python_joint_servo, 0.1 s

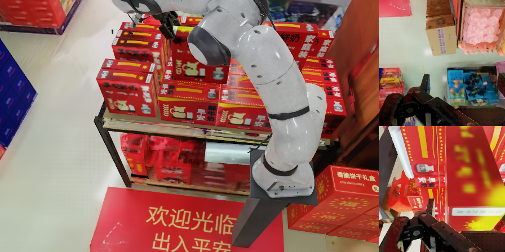R joints -17 39 -32 -74 -4 85 131, 410 -723 423, -54 0 -84, 1 -100 -1, 82. L joints 1 -63 9 -162 6 126 3, 345 325 565, 45 1 -89, 0 100 2, 88. Camera 247 197 1136, 7 -56 -83, -99 -13 0
right.servo_j([-0.295, 0.679, -0.559, -1.299, -0.062, 1.480, 2.284])
right.gripper.move(0.082)
left.servo_j([0.012, -1.101, 0.163, -2.820, 0.113, 2.194, 0.046])
left.gripper.move(0.088)

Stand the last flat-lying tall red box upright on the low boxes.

right.servo_j([-0.305, 0.689, -0.559, -1.221, -0.055, 1.421, 2.275])
right.gripper.move(0.088)
